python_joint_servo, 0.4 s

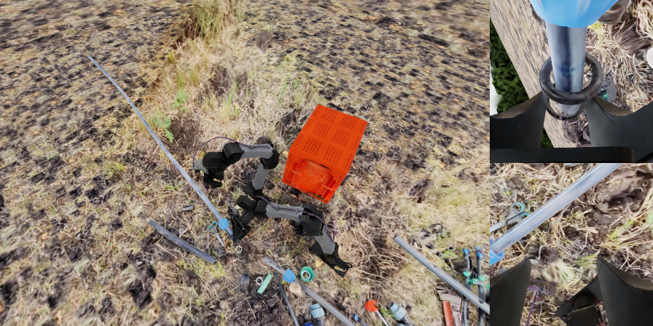R joints -22 75 99 -80 10 14, 230 -390 304, 44 -38 -81, -64 -77 1, 68. L joints -68 123 97 -26 -51 48, 319 -129 139, 86 -7 -50, -50 9 -86, 39. Camera 557 176 1324, -42 -42 -81, -71 70 0
right.servo_j([-0.393, 1.312, 1.723, -1.391, 0.181, 0.238])
right.gripper.move(0.068)
left.servo_j([-1.189, 2.139, 1.685, -0.455, -0.883, 0.830])
left.gripper.move(0.039)

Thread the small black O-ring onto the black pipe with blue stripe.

left.servo_j([-1.189, 2.148, 1.687, -0.469, -0.882, 0.822])
left.gripper.move(0.000)
